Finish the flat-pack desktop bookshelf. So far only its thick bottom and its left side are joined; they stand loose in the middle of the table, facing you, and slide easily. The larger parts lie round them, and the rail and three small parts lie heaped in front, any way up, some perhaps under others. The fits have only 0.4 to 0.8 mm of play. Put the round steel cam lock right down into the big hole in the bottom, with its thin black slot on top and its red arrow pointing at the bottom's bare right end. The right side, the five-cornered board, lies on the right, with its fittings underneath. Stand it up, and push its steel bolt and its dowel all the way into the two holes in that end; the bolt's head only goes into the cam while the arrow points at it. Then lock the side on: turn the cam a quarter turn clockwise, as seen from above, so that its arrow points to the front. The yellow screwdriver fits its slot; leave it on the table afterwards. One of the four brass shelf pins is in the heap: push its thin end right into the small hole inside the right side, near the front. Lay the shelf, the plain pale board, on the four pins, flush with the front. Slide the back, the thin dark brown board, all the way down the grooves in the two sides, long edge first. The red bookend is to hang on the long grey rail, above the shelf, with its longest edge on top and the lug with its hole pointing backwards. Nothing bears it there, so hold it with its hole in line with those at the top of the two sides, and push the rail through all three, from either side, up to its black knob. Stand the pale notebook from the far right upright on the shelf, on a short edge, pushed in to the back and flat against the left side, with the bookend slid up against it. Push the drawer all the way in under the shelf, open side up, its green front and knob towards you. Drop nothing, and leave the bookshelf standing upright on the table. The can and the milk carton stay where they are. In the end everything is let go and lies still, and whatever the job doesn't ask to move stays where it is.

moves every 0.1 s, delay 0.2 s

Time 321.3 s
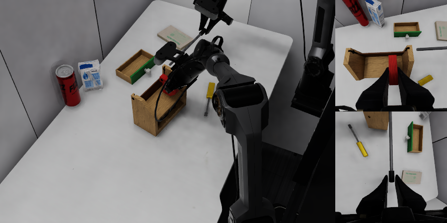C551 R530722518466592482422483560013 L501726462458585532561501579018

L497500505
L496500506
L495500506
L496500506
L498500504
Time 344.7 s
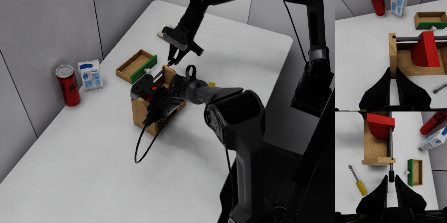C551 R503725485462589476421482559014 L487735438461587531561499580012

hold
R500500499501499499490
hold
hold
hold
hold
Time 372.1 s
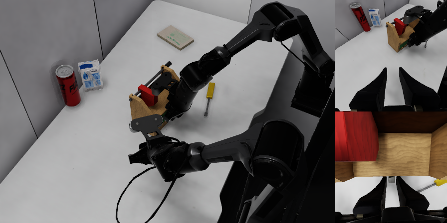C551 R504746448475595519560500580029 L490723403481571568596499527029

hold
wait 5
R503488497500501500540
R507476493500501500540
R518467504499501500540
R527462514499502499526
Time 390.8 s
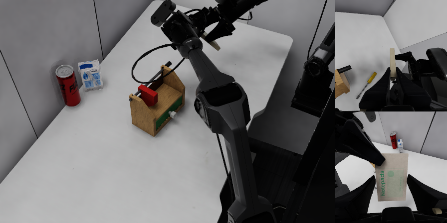C551 R526704494420551468477523594079 L521696490527562573565432533012

hold
L497499500
L498499500
L498499500
L498499500
L498499500
L498499500
L498499500
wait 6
R507496503 L499496485499497504490
R514492505 L498493471497493508490
R519491506 L498489463497492511490
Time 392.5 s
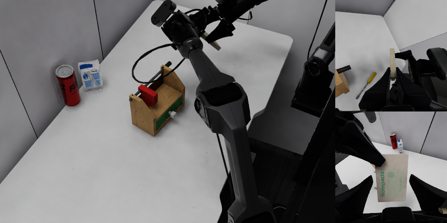C551 R526703494420550468477523594089 L521696490526563573566433535012

R516492510502496498500 L498488460497491513490
R513493513504493497500 L498492458497490515490
R509495513504492498500 L498496465498491513490
R502510503506489498500 L496500465498491513490
R496524494508485497500 L495503462497490514490
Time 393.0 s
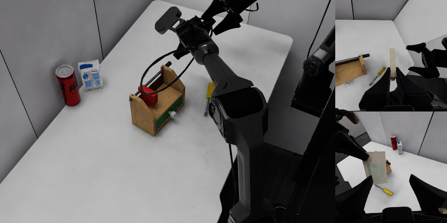C551 R531697498421550466472519594089 L519694473505571570571448547012

R495526492508486498500 L496502467498492512490
R494529484507487498500 L495503470498492512490
R492531477507488499500 L494504471498493512490
R491536473507488498500 L494506469498492513490
R494529483505493498500 L496503478499494509490
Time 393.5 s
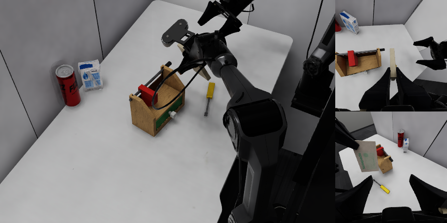C551 R529705493429554456454511588089 L517697459484574566573464558012

R490524481505493498500 L496504478499494509490
R486522475505492499500 L495506475499494511490
R482524468506490499500 L493509469498493512490
R478508473506490499500 L490511467497492513490
R476492480507491498500 L490511468497492513490
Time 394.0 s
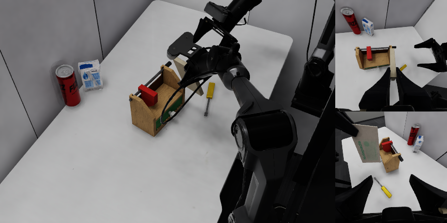C551 R525714482436558450441505581089 L514700448467573560571477567012

R475482486506492498500 L490511469497492513490
R483488491505495498500 L492508476497493510490
R493499495503497497500 L491507478497494509490
R499505498501499497500 L491506479498495508490
R500506500 L491506479498495507490
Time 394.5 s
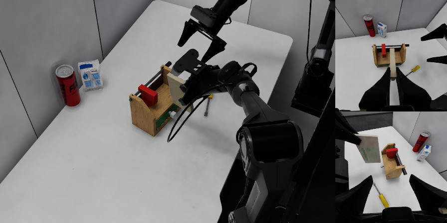C551 R516709476441561448433499574089 L511705438451569554567490574012

R500506500 L492505482498495507490
R500505500 L493503484497496506490
R500505500 L494503486497496506490
R500504500 L495502487498497505490
R500502499 L495503487498497505490
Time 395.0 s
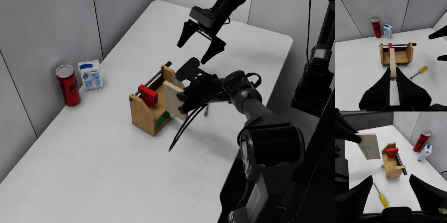C551 R516710476442562448433500574089 L508707433444566550564495577012

R500501500 L494502487498497505490
L495502488498497505490
L496500490498498504490
L497499492499498503490
L498499493
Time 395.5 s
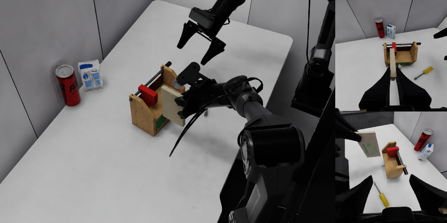C551 R516710475442563448433500574089 L507708430441565548562498578012

L498499494
L498499494
L497499494
L498499495
L499499497
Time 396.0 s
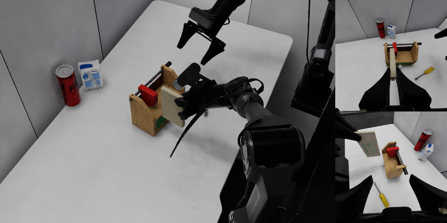C551 R516710475442563448433500574089 L507708429440564547561499579012

hold
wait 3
L495501503
L490501507
L487502511
L486503515
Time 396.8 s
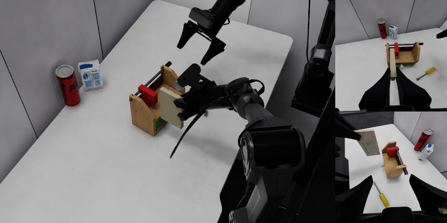C551 R516710475442563448433500574089 L506708428438564546560500580012

L483504518
L480504520
L478504521
L479504521
L486503516
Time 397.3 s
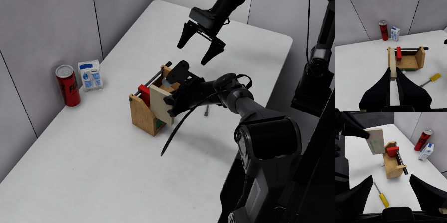C551 R516710475442563448433500574089 L498709433438564545559500581012

L487503515
L488504514
L488504513501502499490
L489505510
L490505508
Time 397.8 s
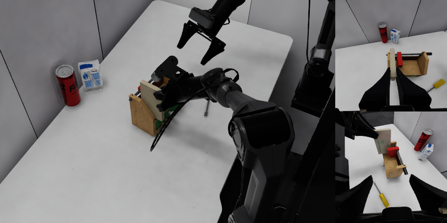C551 R516710475442563448433500574089 L492709438438564546559500581012

L493504506
L493504505
L492504505
L493505505
L493504505
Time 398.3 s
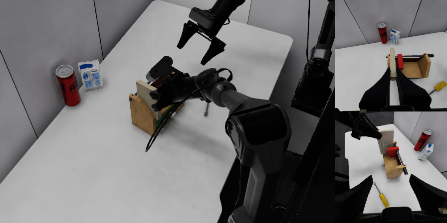C551 R516710475442563448433500574089 L490711439439564547560500580012

L494504505
L495504505
L496503504
L497503504
L497502504
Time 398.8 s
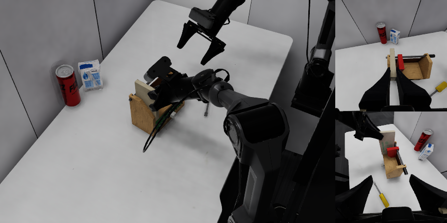C551 R516710475442563448433500574089 L488711439439564547561500579012

L497502504
L497502503
L498502503
L499501502
hold
hold
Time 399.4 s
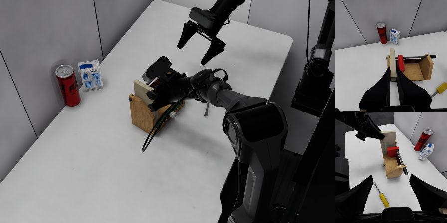C551 R516710475442563448433500574089 L488712440439564547561499579012

hold
L500501500500499500515
L500501500500499500515
L500501500500500500511
hold
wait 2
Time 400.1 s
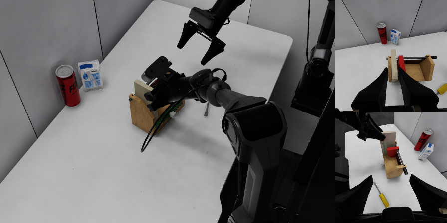C551 R516710475442563448433500574089 L487712440439563547561499580026

hold
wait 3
R500500500500500500460 L509494494
R500500500500499500460 L517487489
R500500499500499500460 L522482483500503499500
R500500499500500500463 L522482476499503499500
